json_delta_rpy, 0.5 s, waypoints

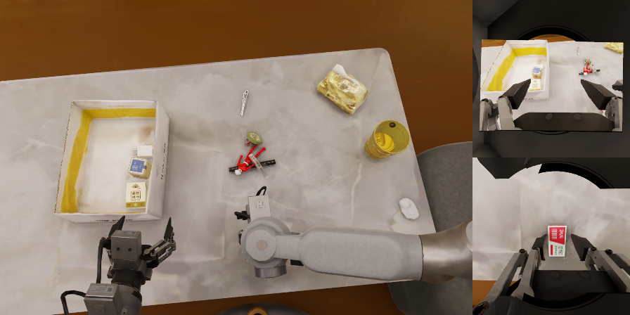R 371 -18 25, 10 0 -100, 0 -100 0, 50. L 419 219 229, 80 -11 -58, -14 -99 0, 98. Camera 317 37 955, 29 -3 -96, -10 -100 0

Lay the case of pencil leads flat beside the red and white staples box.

{"right": {"position": {"x": 35.0, "y": -4.3, "z": 42.1}, "rotation": {"roll": 1.6, "pitch": -3.6, "yaw": 8.3}, "grip": 0.25}}
